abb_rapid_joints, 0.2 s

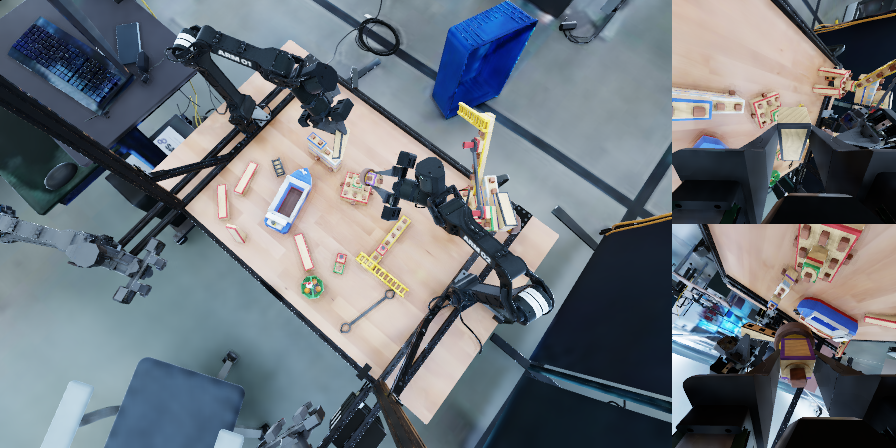R joints -17 78 51 -2 -26 136, 64 -51 229, -15 88 -46, -81 -37 -45, 31. L joints 24 71 61 -36 9 -86, 112 124 225, 12 -67 -73, 23 -70 68, 31. Camera -271 -193 1109, 18 16 -97, 65 -76 0
T_ROB_R: MoveAbsJ [-17.5,78.2,51.1,-2.5,-25.7,135.9], vmax, fine, tool0;
T_ROB_R: g_MoveTo 31.2;
T_ROB_L: MoveAbsJ [24.0,71.3,60.6,-36.2,9.1,-85.9], vmax, fine, tool0;
T_ROB_L: g_MoveTo 31.2;

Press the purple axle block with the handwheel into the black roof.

T_ROB_R: MoveAbsJ [-19.0,93.1,65.0,-4.0,-26.9,145.2], vmax, fine, tool0;
T_ROB_R: g_MoveTo 0.0;
T_ROB_L: MoveAbsJ [21.2,70.4,61.7,-36.5,9.8,-79.5], vmax, fine, tool0;
T_ROB_L: g_MoveTo 0.0;
